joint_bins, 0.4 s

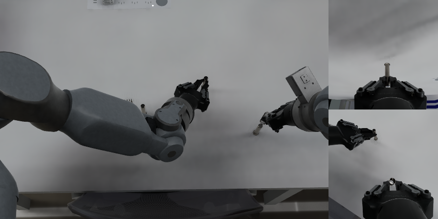R joints -121 -41 48 115 113 -20 12, 432 -253 124, 31 18 -93, 50 -86 0, 16. L joints -14 -80 105 -89 68 22 41, 562 -115 61, 70 -41 -58, 51 86 1, 11. Camera 100 6 1011, 37 -1 -93, -2 -100 0

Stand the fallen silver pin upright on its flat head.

128 128 128 128 128 128 128 22 132 131 124 129 133 125 129 1
